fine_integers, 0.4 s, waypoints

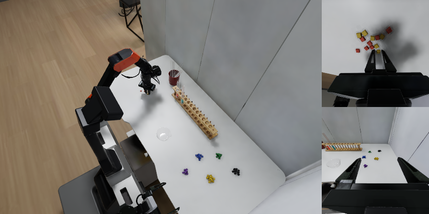R 133 -327 218, 100 -1 -7, -1 -100 6, 97. L 360 345 13, 1 0 -100, 59 -81 0, 17. Camera 42 -425 1025, 27 50 -82, 87 -49 -1
13313,-32683,21790,22656,550,21034,9663,36003,34509,1256,29863,9715,91,1680

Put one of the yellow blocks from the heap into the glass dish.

13313,-32683,21790,22656,550,21034,9659,36013,34543,1253,29882,9721,95,68
